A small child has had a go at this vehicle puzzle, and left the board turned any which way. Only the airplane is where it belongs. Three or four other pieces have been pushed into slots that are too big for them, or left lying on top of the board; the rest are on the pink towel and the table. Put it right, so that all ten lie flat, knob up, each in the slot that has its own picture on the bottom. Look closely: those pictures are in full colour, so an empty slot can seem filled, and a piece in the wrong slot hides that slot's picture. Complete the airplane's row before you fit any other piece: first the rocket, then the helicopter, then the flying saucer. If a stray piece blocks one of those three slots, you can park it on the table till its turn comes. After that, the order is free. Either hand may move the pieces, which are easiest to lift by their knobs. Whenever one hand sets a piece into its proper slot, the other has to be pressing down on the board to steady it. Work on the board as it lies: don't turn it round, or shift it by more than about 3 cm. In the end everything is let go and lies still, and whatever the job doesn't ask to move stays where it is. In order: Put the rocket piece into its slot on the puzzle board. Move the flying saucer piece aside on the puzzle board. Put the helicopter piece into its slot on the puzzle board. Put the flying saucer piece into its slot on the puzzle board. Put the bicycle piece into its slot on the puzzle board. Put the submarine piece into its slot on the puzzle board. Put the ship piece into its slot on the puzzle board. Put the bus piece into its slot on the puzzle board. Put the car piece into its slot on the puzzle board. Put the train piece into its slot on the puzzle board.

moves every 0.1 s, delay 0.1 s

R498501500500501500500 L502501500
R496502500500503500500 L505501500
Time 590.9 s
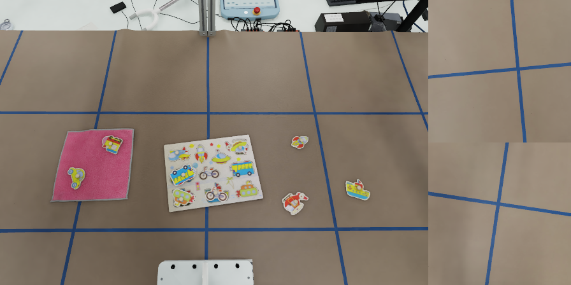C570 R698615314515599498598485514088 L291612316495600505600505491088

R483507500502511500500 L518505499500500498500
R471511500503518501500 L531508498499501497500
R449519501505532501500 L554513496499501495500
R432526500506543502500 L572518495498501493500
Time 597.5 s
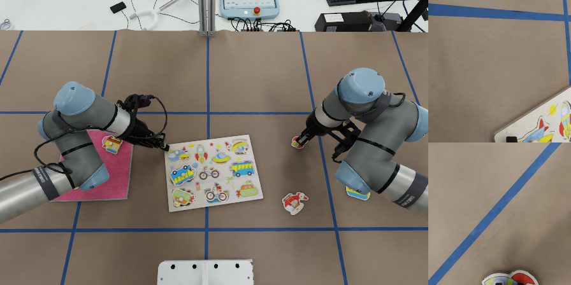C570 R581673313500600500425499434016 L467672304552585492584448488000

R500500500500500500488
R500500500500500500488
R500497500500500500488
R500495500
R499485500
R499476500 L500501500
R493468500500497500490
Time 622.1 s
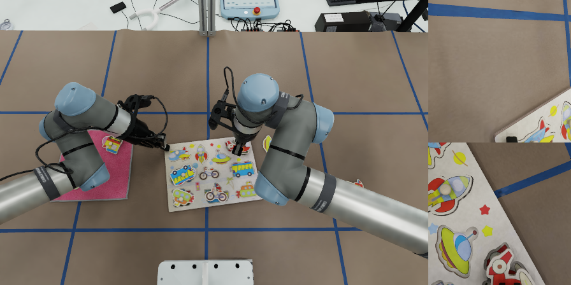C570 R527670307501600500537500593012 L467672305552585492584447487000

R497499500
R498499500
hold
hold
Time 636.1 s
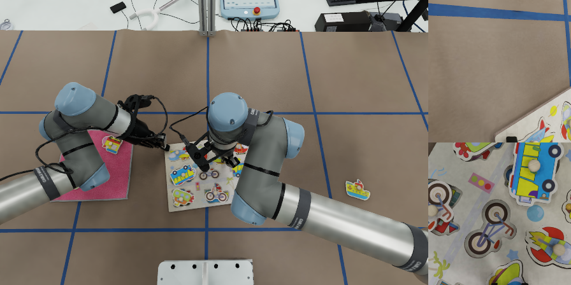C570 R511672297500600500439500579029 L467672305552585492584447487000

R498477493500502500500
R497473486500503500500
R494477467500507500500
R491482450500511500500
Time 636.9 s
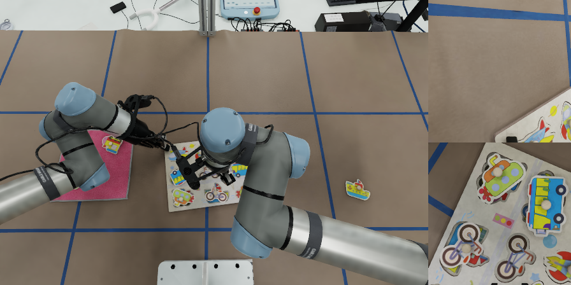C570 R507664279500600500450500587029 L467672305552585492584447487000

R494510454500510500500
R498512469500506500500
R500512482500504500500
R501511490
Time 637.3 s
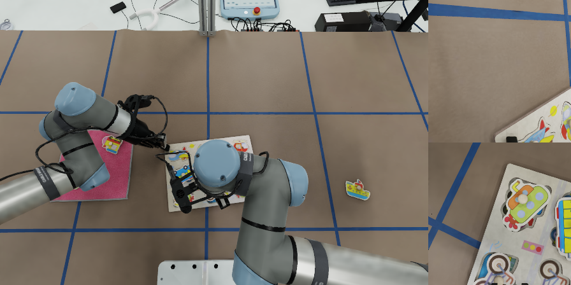C570 R505665269500600500456500590029 L467672305552585492584447487000

R502509495
R502508498
R503506499
R502504500
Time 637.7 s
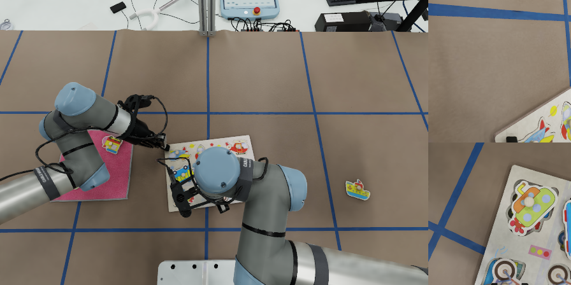C570 R505667268500600500458500591029 L467672305552585492584447487000

R502503500
R502502500
R502502500
R502502500
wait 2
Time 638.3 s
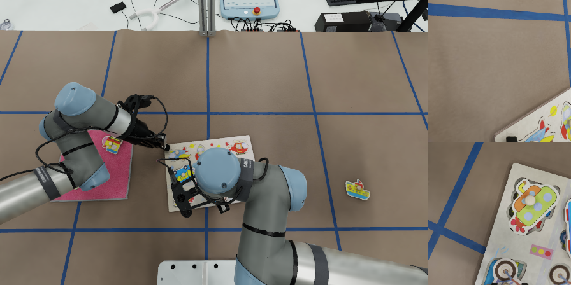C570 R506668268500600500458500591029 L467672305552585492584447487000

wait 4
R501503500
R502506499
R502510499
R503513499
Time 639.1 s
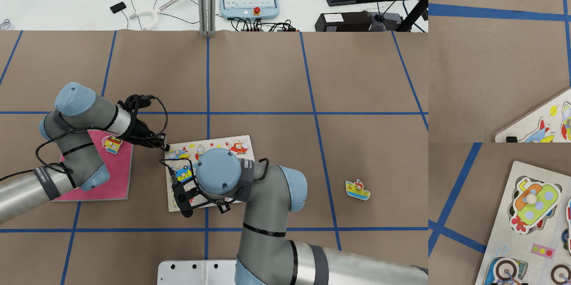C570 R506669267500600500458500591029 L467672305552585492584447487000

R502512500
R501510500
R501507500
R500504500
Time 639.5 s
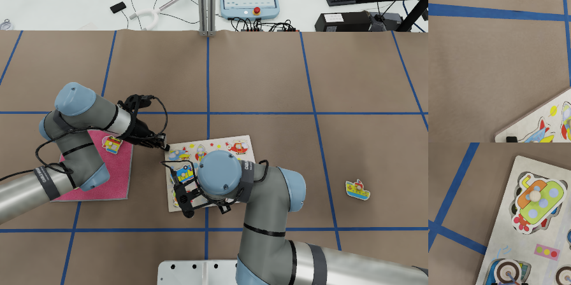C570 R507672267500600500458500591029 L467672305552585492584447487000

R500502500500500500471
R500501500500500500471
R500500500500500500471
hold
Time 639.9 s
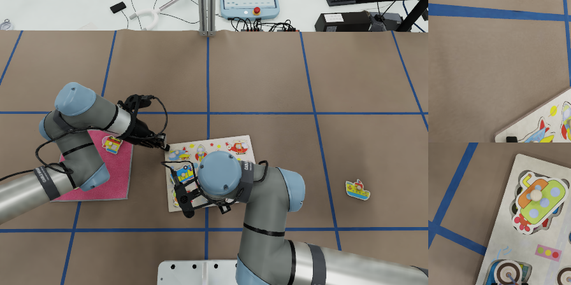C570 R507672267500600500458500591024 L467672305552585492584447487000

R500500500500500500481
R500500500500500500488
R500500500500500500488
R500500500500500500488
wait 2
R500498500
R500496500
R500487500
R500478501
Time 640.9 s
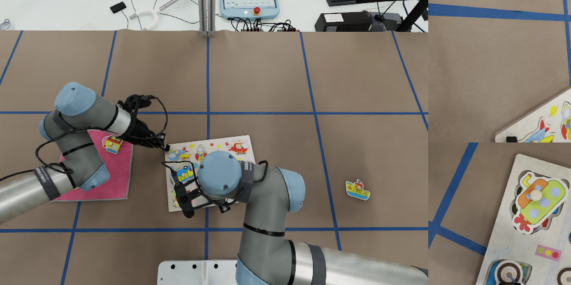C570 R507672267500600500458500591012 L467672305552585492584447487000

R499471508500497500490
R497466516500494500490
R493472531500489500490
R489479544500484500490
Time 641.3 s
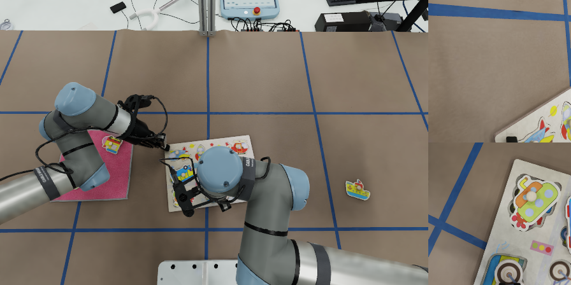C570 R507667269500600500456500590012 L467672305552585492584447487000

R488492549500482500490
R487503550500482500490
R488512539500486500490
R489517528500490500490
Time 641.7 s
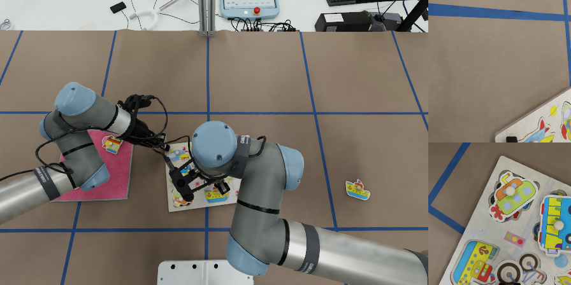C570 R504664279500600500444500583012 L467672305552585492584447487000

R492518517500494500490
R493517510
R495512505
R496508503
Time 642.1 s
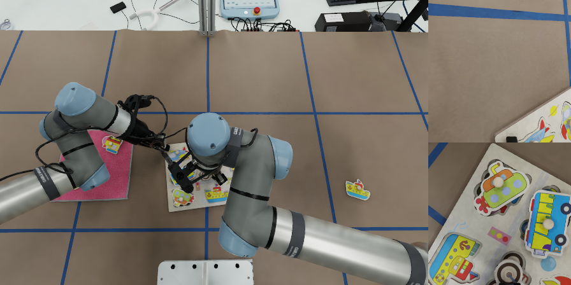C570 R502669284500600500439500579012 L467672305552585492584447487000

R497504502
R498502501
R498500501
hold
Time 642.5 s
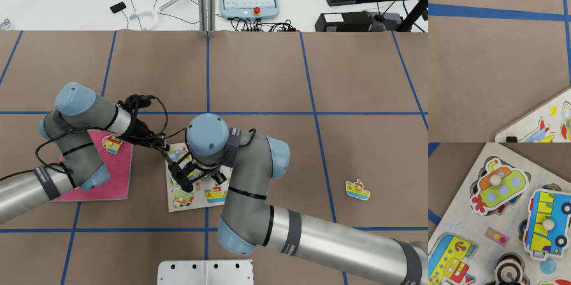C570 R502670285500600500439500579012 L467672305552585492584447487000

hold
hold
hold
hold
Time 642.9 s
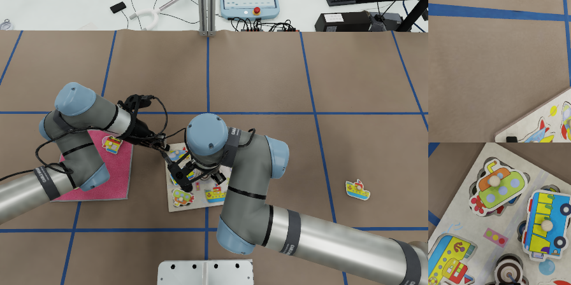C570 R501670285500600500438500579012 L467672305552585492584447487000

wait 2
R499501499
R497501498
R497501498
R497502498
R498503498
R498503499
R499503499
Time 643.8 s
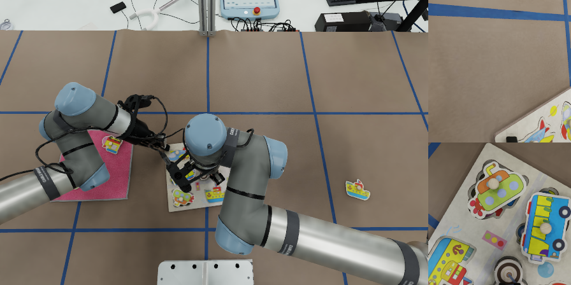C570 R501670284500600500438500579012 L467672305552585492584447487000

R499503499
R500503499
R500504499
R500504499
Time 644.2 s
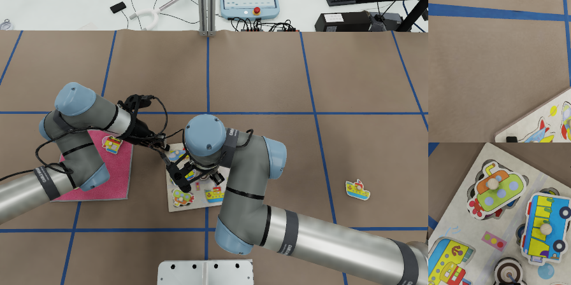C570 R500671284500600500438500579012 L467672305552585492584447487000

R500505499
R500505499
R500504499
R500503499500500500517
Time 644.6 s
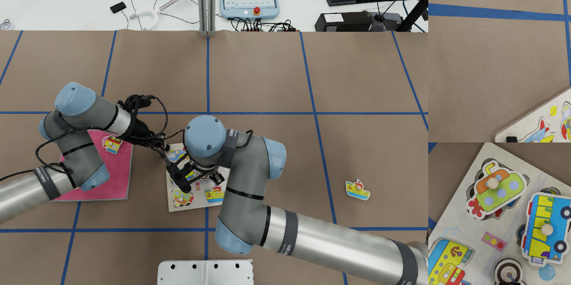C570 R500672284500600500438500579012 L467672305552585492584447487000

R500502499500500500517
R500501499500500500517
R500501499500500500517
R500501500500500500514
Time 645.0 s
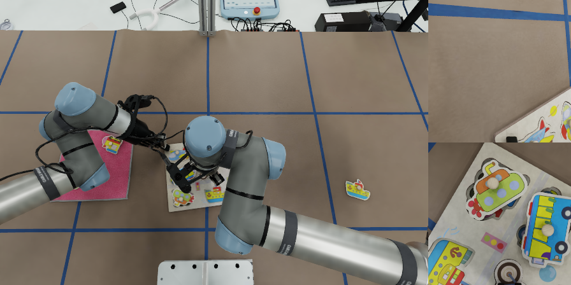C570 R500672284500600500438500579022 L467672305552585492584447487000

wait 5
R500498500
R500496500
R500489500
R500482500
R495476495500502500500
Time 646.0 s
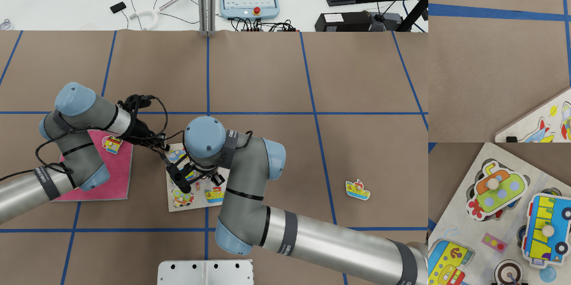C570 R500672284500600500438500579029 L467672305552585492584447487000

R491472490500504500500
R479476476500508500500
R468480464500511500500
R458488453500514500500
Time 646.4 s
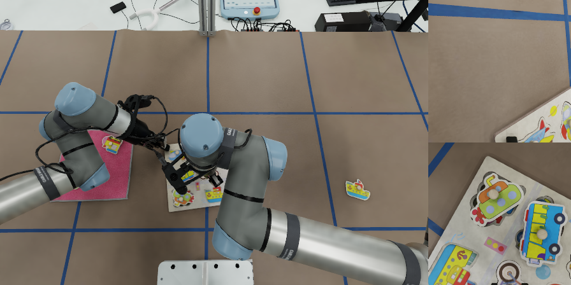C570 R498666282500600500441500581029 L467672305552585492584447487000

R452494446500516500500
R454500449500515500500
R458505454500513500500
R469509466500510500500
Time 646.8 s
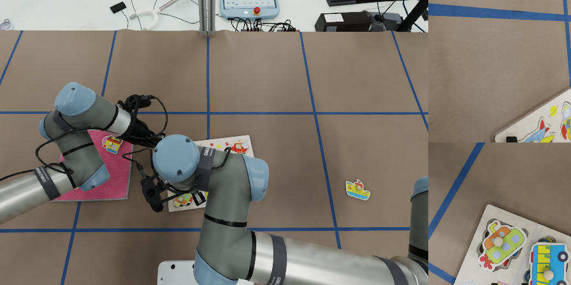C570 R486664269500600500452500588029 L467672305552585492584447487000

R478511477500507500500
R486510487500504500500
R491510493
R495507497
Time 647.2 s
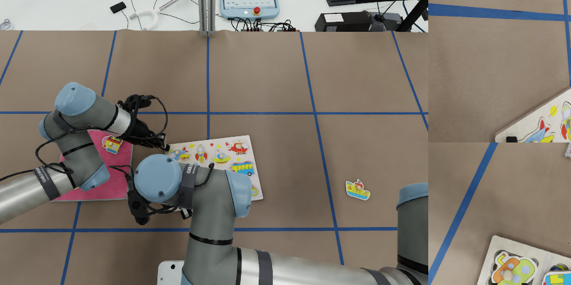C570 R482667263500600500457500590029 L467672305552585492584447487000

R497505498
R498503499
R498501500
hold
